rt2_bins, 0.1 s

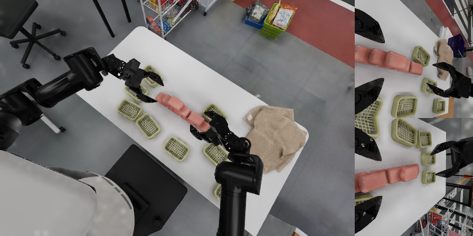R 481 -56 124, 19 76 -62, 98 -17 9, 79. L 469 155 139, 28 -72 -63, -95 -30 -8, 80. Camera 263 -115 839, 22 18 -96, 62 -79 -1

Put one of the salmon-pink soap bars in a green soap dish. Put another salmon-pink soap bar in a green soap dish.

0 132 130 125 122 133 139 38 133 115 128 133 132 116 36
